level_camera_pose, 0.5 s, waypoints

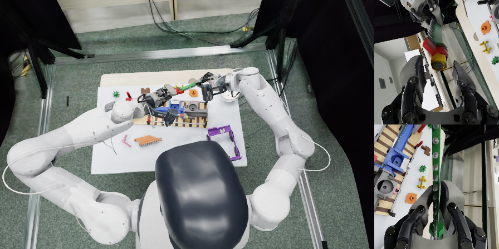R 50 977 550, -87 45 21, -17 -68 71, 9. L -63 914 467, 71 41 57, -32 91 -25, 43. Camera 1235, 0 94 34, 100 0 0
R512744388413545521483432571009 L484728367571541557468591475043

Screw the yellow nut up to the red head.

R512744388413545521483432571000 L476727362571545554473588462044
